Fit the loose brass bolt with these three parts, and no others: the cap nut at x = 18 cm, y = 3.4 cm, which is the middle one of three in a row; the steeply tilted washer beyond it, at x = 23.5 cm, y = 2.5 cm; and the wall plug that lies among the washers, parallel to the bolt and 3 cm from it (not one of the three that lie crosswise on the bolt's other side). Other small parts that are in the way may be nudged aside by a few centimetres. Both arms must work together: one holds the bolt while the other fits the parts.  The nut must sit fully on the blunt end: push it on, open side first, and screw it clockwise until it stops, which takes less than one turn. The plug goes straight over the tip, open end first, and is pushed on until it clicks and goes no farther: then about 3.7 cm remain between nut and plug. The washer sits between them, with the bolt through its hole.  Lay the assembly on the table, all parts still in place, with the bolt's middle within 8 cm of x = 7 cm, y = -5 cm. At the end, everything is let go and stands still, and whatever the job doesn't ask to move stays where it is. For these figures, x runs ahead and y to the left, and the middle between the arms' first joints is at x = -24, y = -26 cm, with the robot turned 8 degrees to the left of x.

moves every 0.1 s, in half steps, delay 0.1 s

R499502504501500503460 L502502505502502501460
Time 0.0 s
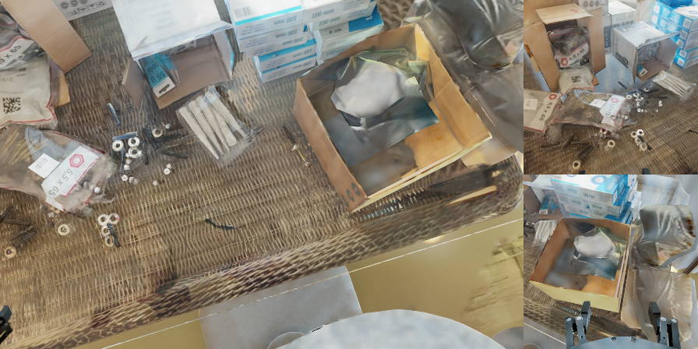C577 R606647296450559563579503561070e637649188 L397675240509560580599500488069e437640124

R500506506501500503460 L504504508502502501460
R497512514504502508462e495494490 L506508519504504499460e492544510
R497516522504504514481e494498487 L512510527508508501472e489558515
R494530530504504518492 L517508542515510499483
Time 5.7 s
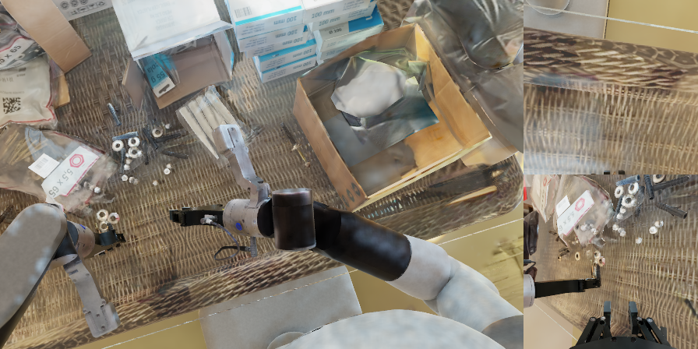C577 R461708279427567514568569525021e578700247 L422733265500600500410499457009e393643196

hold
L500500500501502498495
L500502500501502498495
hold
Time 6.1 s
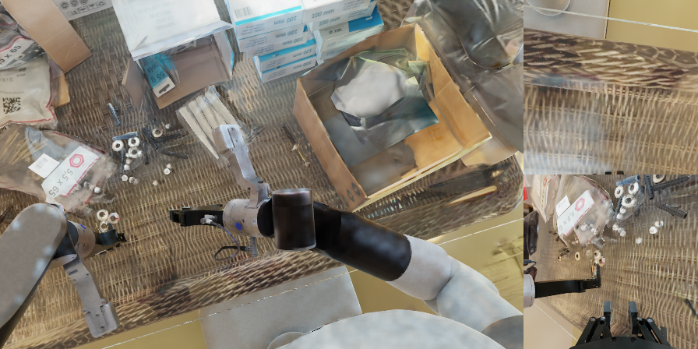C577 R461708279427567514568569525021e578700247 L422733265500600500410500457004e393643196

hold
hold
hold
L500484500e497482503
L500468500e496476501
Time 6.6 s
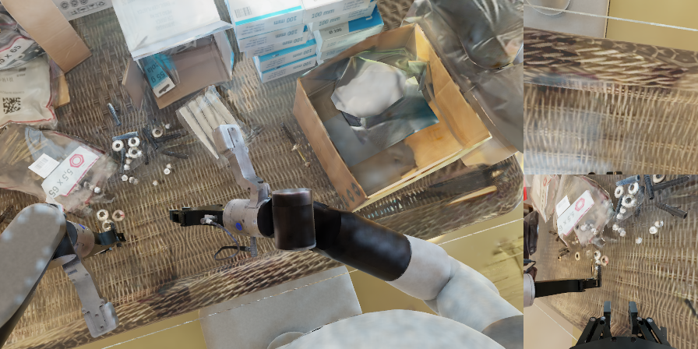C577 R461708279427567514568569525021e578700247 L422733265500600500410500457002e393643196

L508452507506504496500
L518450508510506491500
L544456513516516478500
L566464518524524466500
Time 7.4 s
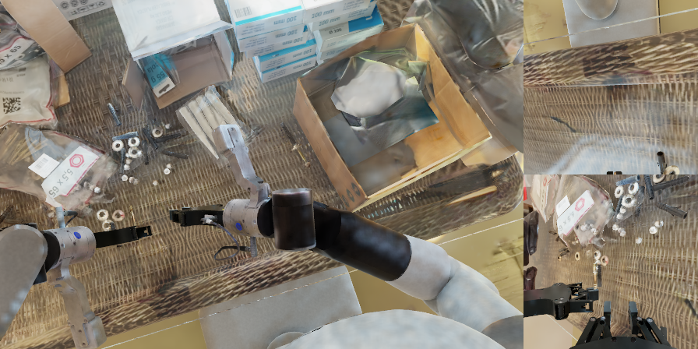C577 R461708279427567514568569525021e578700247 L441718271536591519409539484002e392637187

L584480507524528460500
L574480506519520468500
L556476502511510480500
L541476497505504491500
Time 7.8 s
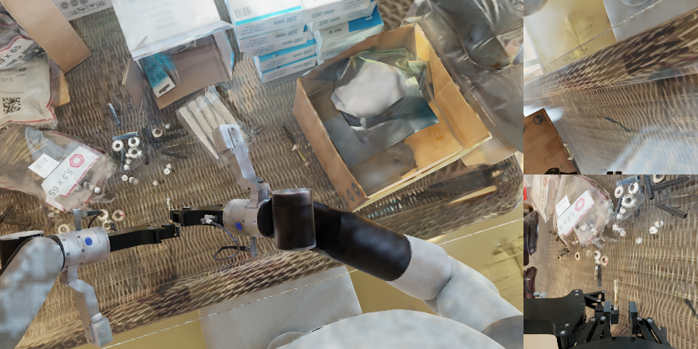C577 R461708279427567514568569525021e578700247 L458714273565572525424564511002e392639187

L531476496e501508496
L522478497e501508496
L514490496
L508496496
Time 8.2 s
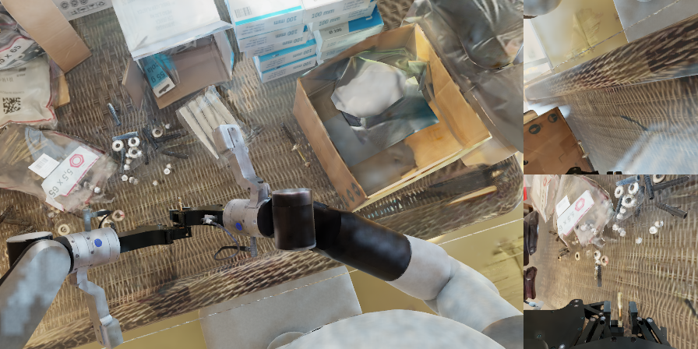C577 R461708279427567514568569525021e578700247 L465709272568569526427567514002e393640186

hold
hold
hold
hold
R499500502500500500479
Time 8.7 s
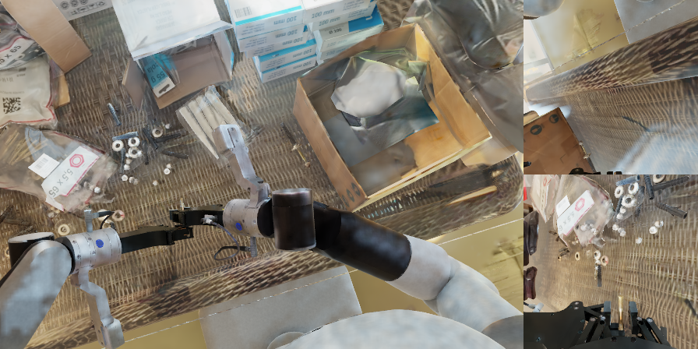C577 R461708279427567514568569525021e578700247 L466709272568569526427567514002e393640186

R499500502500500500479
R500500500500500500489
Re511490523
Re514488528
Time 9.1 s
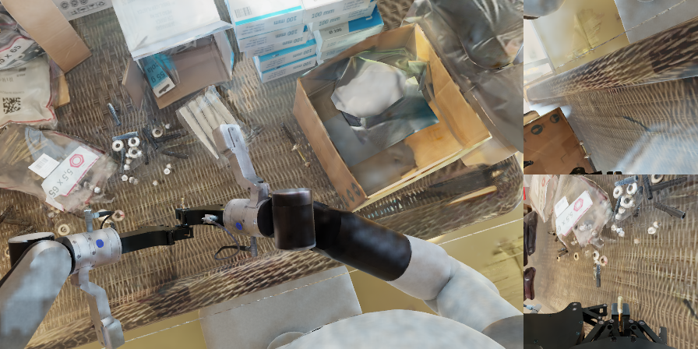C577 R462708279427567514568569524004e578700248 L466709272568569525427567514002e393640186

hold
hold
hold
hold
hold
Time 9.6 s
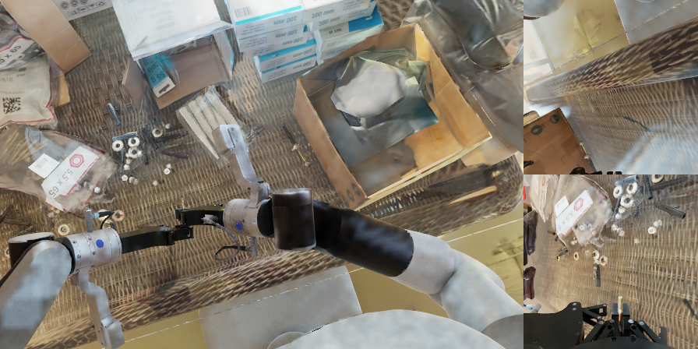C577 R462708279427567514568569525004e579698250 L466709272568569525427567514002e393640186

hold
hold
hold
hold
L494498498500500500526
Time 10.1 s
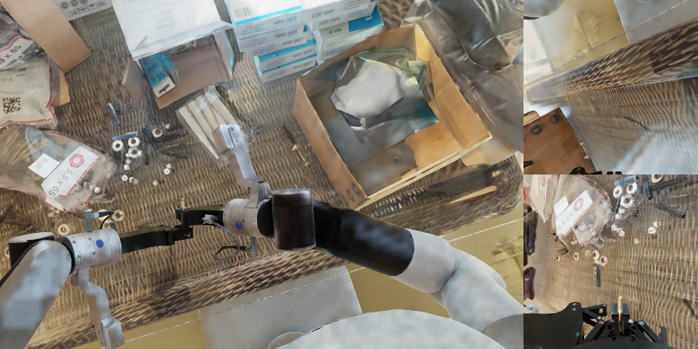C577 R462708279427567514568569525004e579698251 L466709272568569525427567514002e393640186

L491494497500500500526
L469488492495490502518
R502506501e509490518 L448482491490480503500
R502504501e510488520 L423484497484462503500
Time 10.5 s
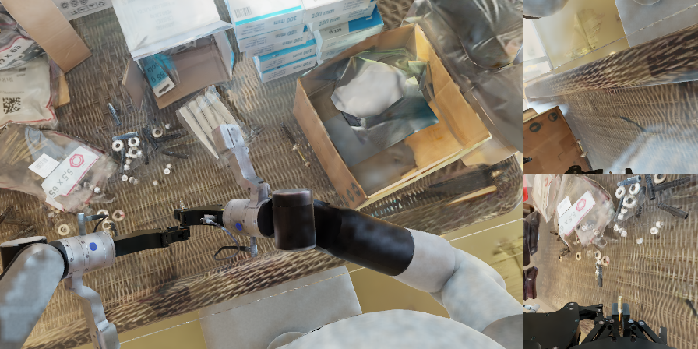C577 R461708279427566514568569525004e579698251 L463708271567569526427567511027e393639184

R502504505 L406490502479448506500
R500504500503496499497 L420498524478442507500
R501502498507494498497 L442504541477440507500
R502500494520482496497 L468512557477440505500
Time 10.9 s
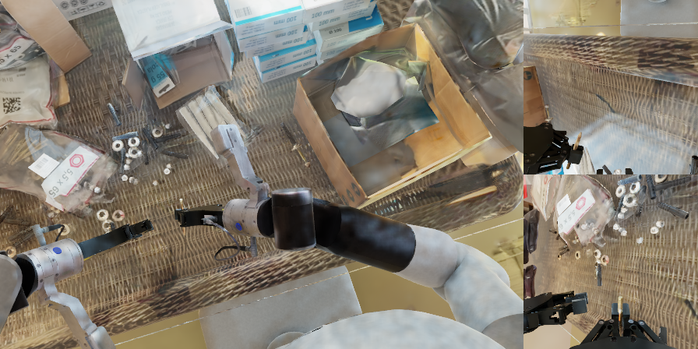C577 R461708279427567514568569527004e581696254 L445707273551577537428563469027e393633177

R503500491532470494497e524472542 L483514568477442505500
R506500489541462491497e525466551 L493514571475444504500
R508500490548458489497 L491514575477442505500
R505500487550456490497 L493514576477442505500e511568591
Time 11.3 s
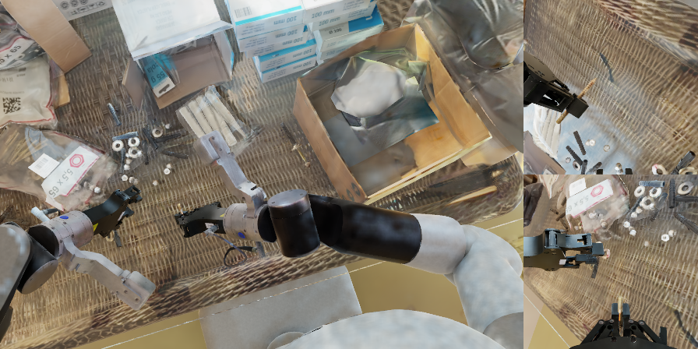C577 R462708277427567514561555557004e584692260 L439712286529587540449549429027e393639187

R505500487550454490497 L493514576478442503500e521570600
R507500485550454490497 L498520575477442500500
R508500488550456490497 L494520574476442502500
R507502485550454490497 L495514576477442505500
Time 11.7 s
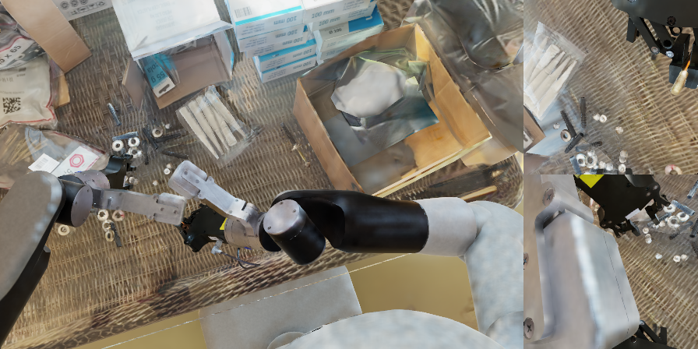C577 R462708274427567515540524588004e587685269 L436716300510595531485532407027e397651207

R507500485550452490497 L493514576477442505500
R508500488548456489497 L498510563482454502500e545482598
R510502491548458489497 L498506550486464504500e535466577
R510502491537466491497 L492498529494482504500
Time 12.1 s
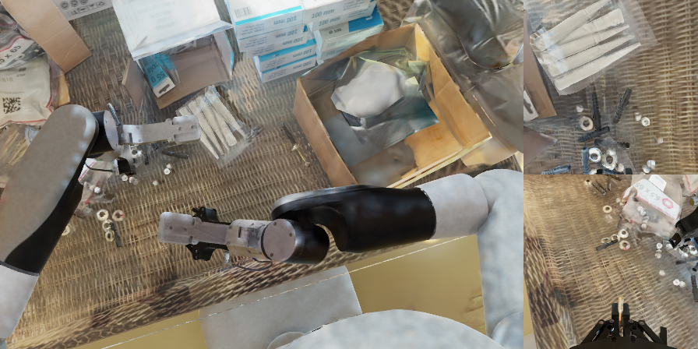C577 R463708271427566514513493599004e588676277 L435720311499598518518518403027e405653227

R508502494528474493497 L499494515
R504500499514486496497 L499498504
R504500501505496498497 Le497484503
R504502501 Le497484503
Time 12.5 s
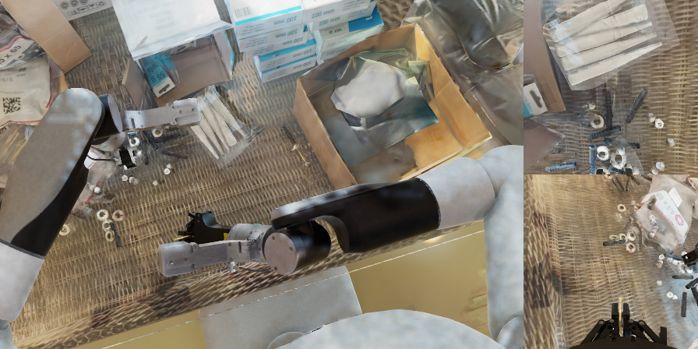C577 R463708270427567514493472596004e588667283 L434721314496599515526515405027e408650232

R504504499 L492494504
R503504497
R503504497
hold
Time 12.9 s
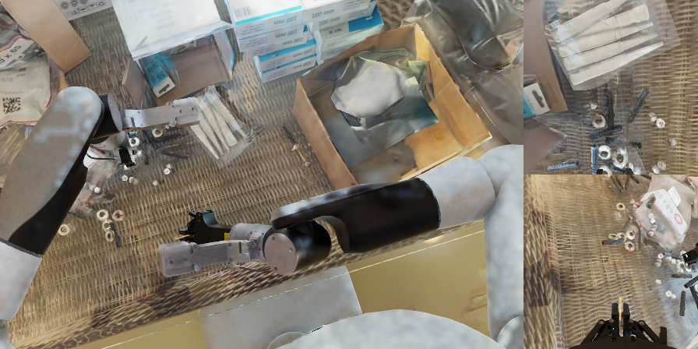C577 R464708270427567515493472596004e588667283 L434720315496599516525516405027e407648232

hold
hold
hold
hold
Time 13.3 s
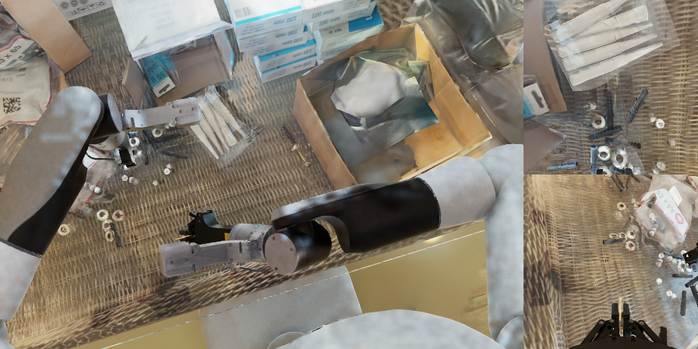C577 R464708270427567515493472596004e588666283 L434720315496599515526516405027e407648232

L501514496
L502530494
L503540491
L503540492e500496500
L503534497e501488504
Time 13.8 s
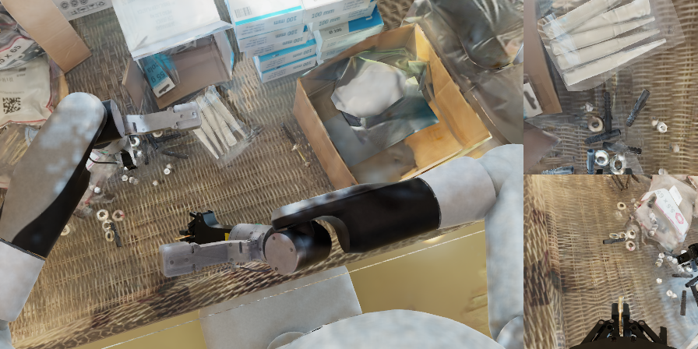C577 R464708270427567515493472596004e588666283 L433724314496599516526517405027e407650231

L497522501
L501514504
L504514501
L504512499
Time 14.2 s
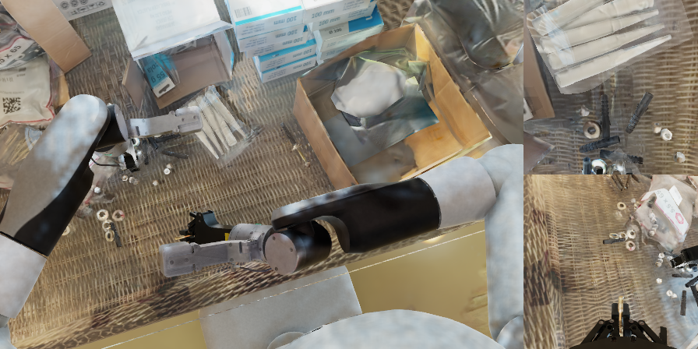C577 R464708270427567515493472596004e588666283 L433729314496599516526516405027e408649233

L503506497e499490502
L503502499e497488501
hold
hold
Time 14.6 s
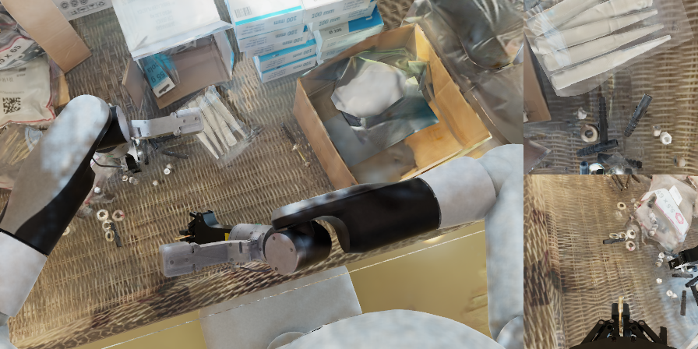C577 R464708270427567515493472596004e588666283 L434731314496599515526516405027e408648233

hold
hold
L502502501502500501490
L502502501502500501490
L501502498500500500493
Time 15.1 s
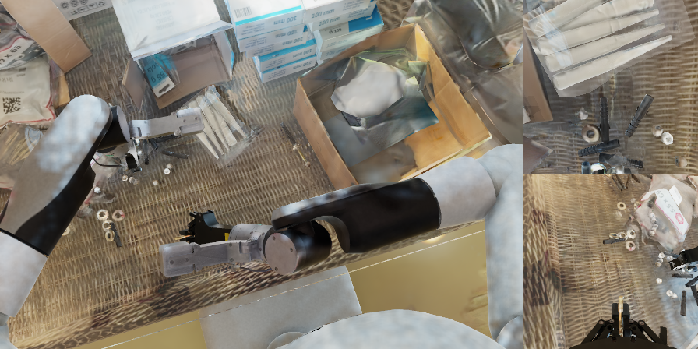C577 R464708270427567515493472596004e588666283 L434730315496599516525517405024e408648233

L499502497500500500494
L501502498500500500495e499486504
L501502498500500500495e499486504
L497486497499500502505
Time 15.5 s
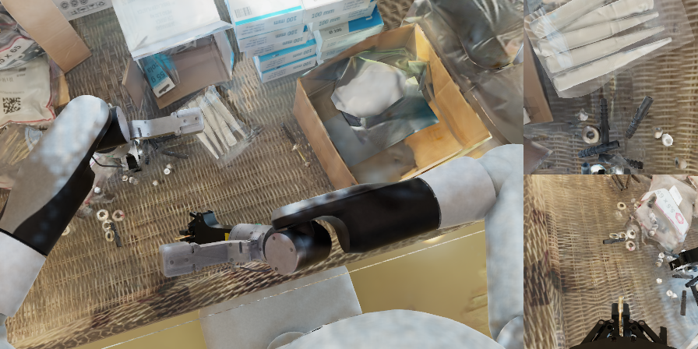C577 R464708270427567515493472596004e588666283 L434731315496599516526517405023e408647233

L500470500
L504452495503502492500
L507442485505504485500
L514448460508506465500
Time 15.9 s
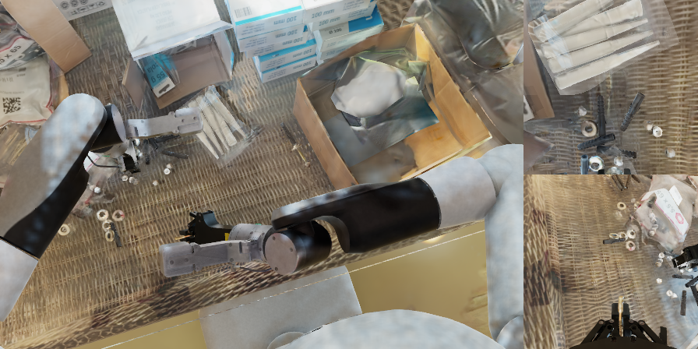C577 R464708270427567515493472596004e588666283 L435725312499599516525516404023e405644230

L523456440510508446500e446488399
L520468422511508438500e448494379
L523470415512508434500
L523474413510508434500
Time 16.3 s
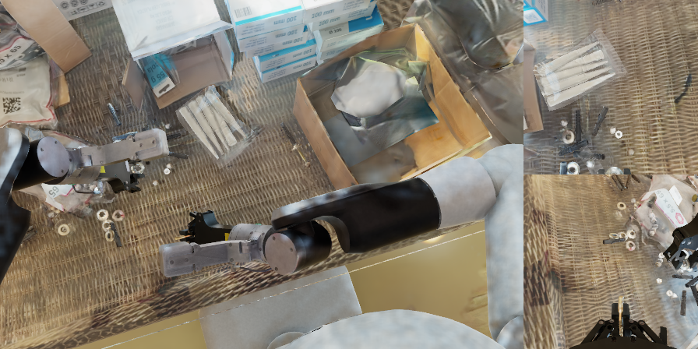C577 R464708270427567515493472596004e588666283 L441716300538590521523513403023e396643212

L521476414509508436500
L525474415510508434500
L521474412509506431500
L525474415508506433500
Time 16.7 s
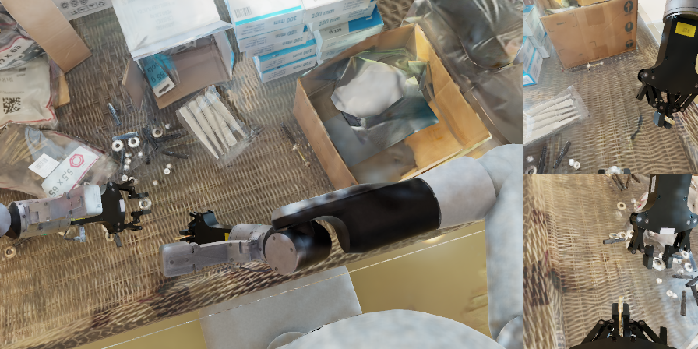C577 R464708270427567515493472596004e588666283 L447709282578559521519511402023e393643194

L523480419507506437500
L532482443505504449500
L536488464502502463500
L537486489503500480500
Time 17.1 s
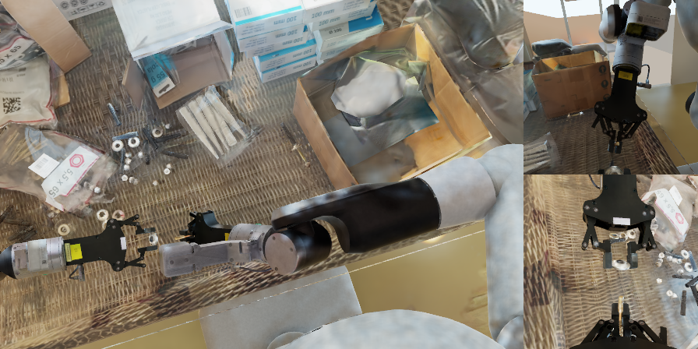C577 R464708270427567515493472596004e588666283 L452705267595526518517509402023e393645189

L530492506501498492500
L518490510
L508494509
L501494509
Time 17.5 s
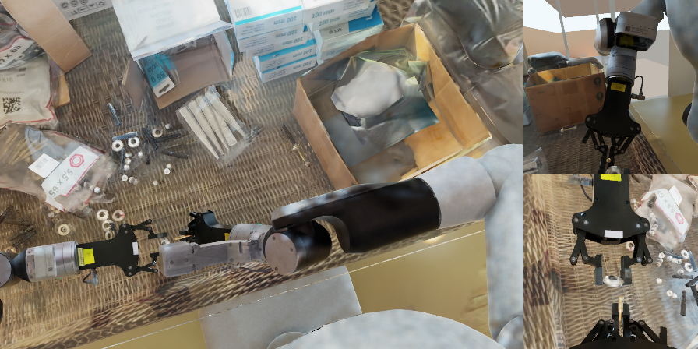C577 R464708270427567515493472596004e588666283 L458703265597518516515509402023e394647190

L501494509
L501494509
L501494509
L500494506
L501496504
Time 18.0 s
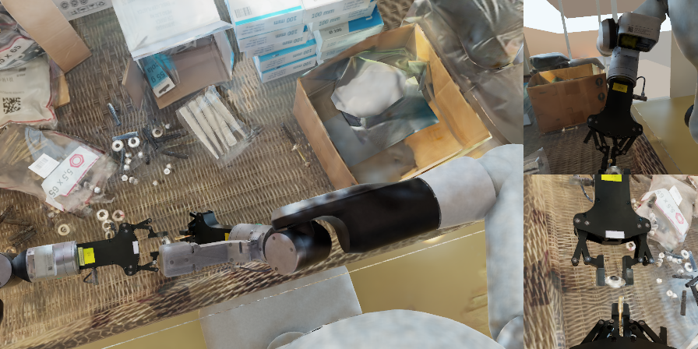C577 R464708270427567515493472596004e588666283 L458703266597517517516509402023e394647190

hold
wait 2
L508494503503494503500
L514488503509490505500
L513488498509490505500
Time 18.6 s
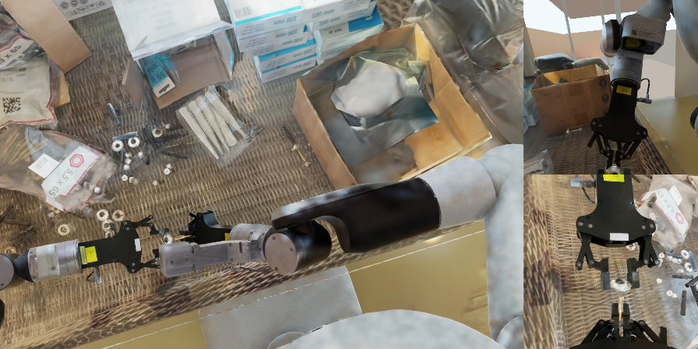C577 R464708270427567515493472596004e588666283 L459702267596517521519511403023e393646189

L511490498507492504500
L510498497
L505504498
L503504503
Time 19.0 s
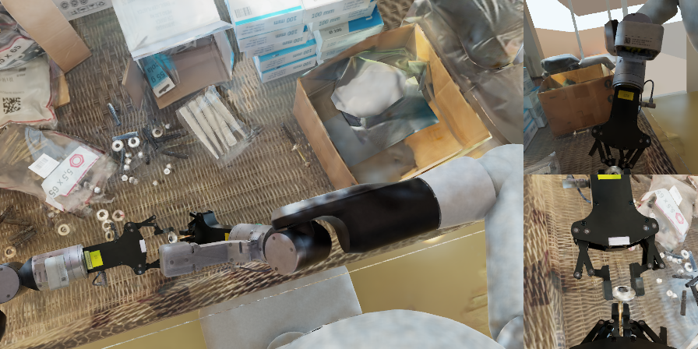C577 R464708270427567515493472596004e588666283 L461700267595519526524516404023e393643186

L502502505
L503502497
L504502489
L498504495
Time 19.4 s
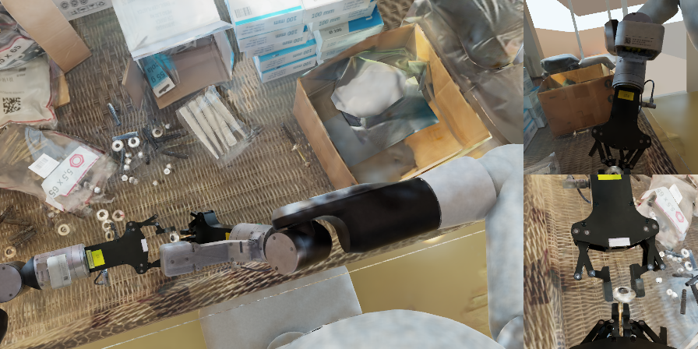C577 R464709270427567515493472596004e588666283 L462700267595519527524516404023e393644186

L493508502
L499502504
L508494501
L501498496
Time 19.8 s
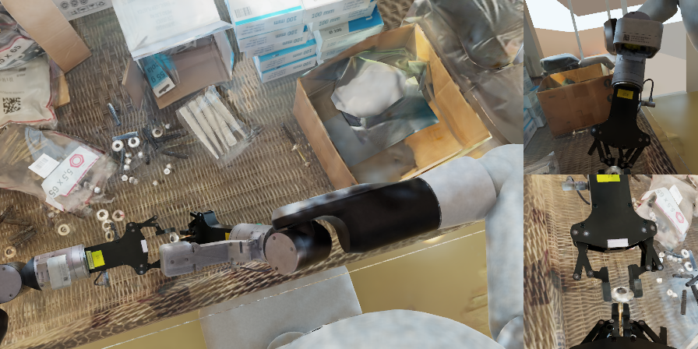C577 R464709270427567515493472596004e588666283 L462701267595519526524515404023e393644186

L494506492
L501506498
L509508505
L511510506
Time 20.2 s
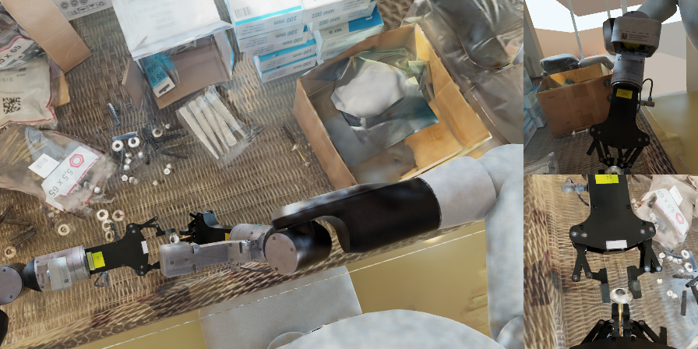C577 R464708269427567514493472596004e588666283 L462701267595519526524516404023e393644186

L509510503
L506506502
hold
hold
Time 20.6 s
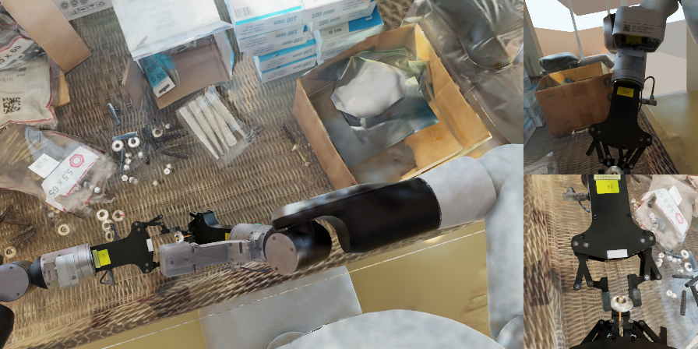C577 R464708270427567515493472596004e588666283 L464703268595519526524516404023e393645187

hold
L500502500500500500514
L500500500500500500511
L494504500500500500508
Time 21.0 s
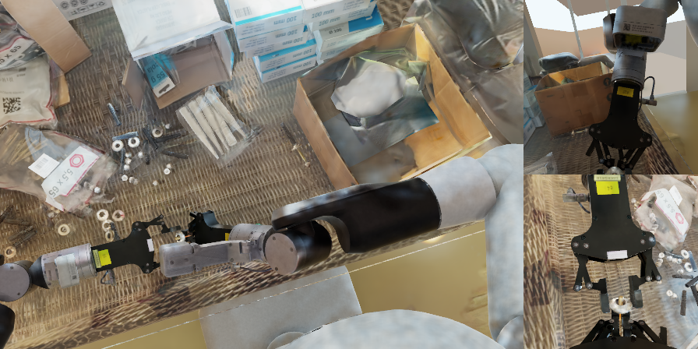C577 R464708270427567515493472596004e588666283 L464703268595519526523516404030e393645187

L486506497
L474512502498502506500
L466518507498502512500
L459520526499504529500
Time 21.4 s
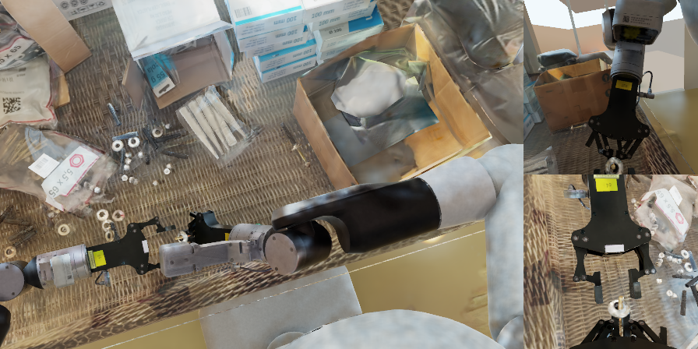C577 R464708269427567515493472596004e588666283 L461704267595520525522515404034e393645187

L460520537496508543500
L459510553498510554500
L460508560498512561500
L463504566498514563500
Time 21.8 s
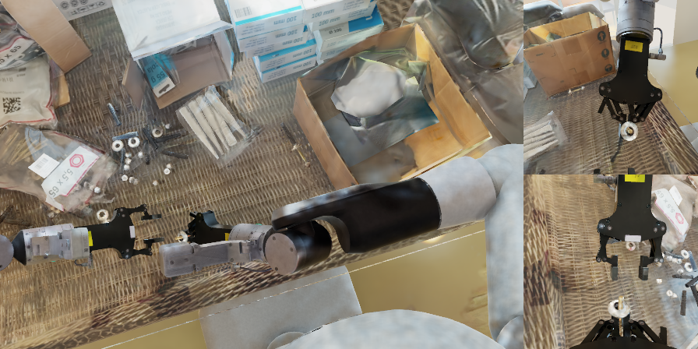C577 R464708269427567515493472596004e588666283 L451711274583553518511516402034e393644192

L465504566497514564500
L467502565496514560500
L469504561497514558500e516504584
L467508561496514562500
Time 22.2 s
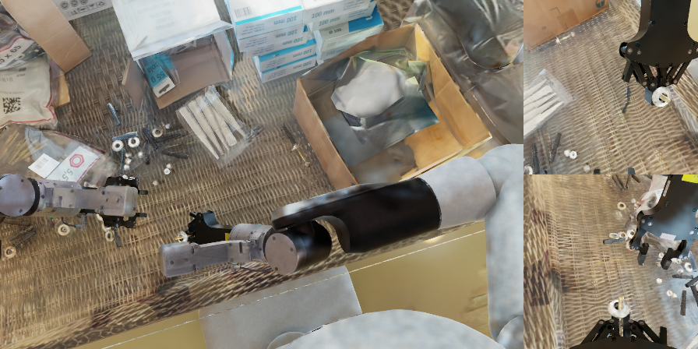C577 R464708269427567515493472596004e588666283 L442715286550586508494512401034e395643205

L468508563496514562500
L475512555496512554500
L478518545495510545500
L481520530496508530500
